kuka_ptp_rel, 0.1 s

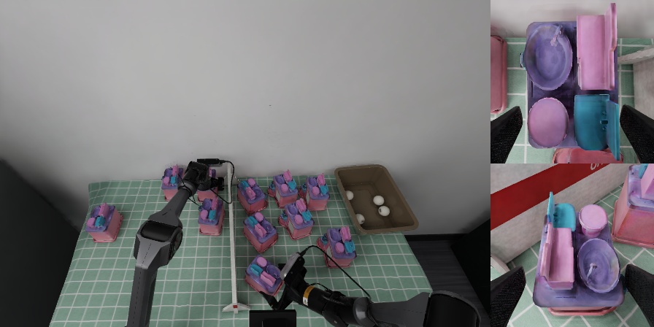R joints 55 79 -10 7 -29 -5, 178 -69 82, 51 61 -61, 76 -64 0, 99. L joints -16 136 -118 6 55 -18, 546 167 72, 37 3 -93, 1 -100 -3, 99. Camera -66 22 919, 66 -2 -75, -3 -100 -1

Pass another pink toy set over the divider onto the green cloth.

R: GRIP(99.5)
L: PTP_REL {A1 0.00, A2 0.05, A3 -0.08, A4 0.00, A5 0.00, A6 -0.01}
L: GRIP(99.5)
